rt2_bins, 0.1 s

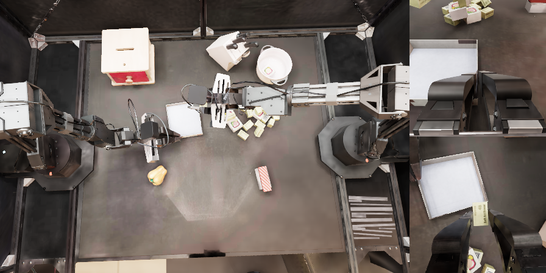R 141 8 96, 25 52 -82, 97 -12 21, 19. L 54 95 27, 10 -90 -43, -99 -11 1, 1. Camera -146 15 917, 22 -1 -98, -4 -100 0

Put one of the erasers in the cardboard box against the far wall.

0 127 137 123 129 124 136 234 128 128 128 128 128 128 255
